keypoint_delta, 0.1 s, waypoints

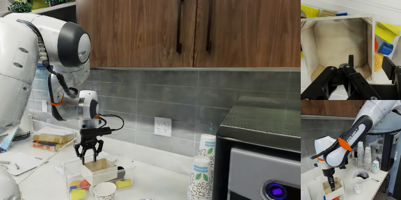R -288 412 849, 3 100 -4, -80 0 -60, 52. Camera 559, 0 12 99, 100 -3 0

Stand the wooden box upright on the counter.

R497497489489500511502501508
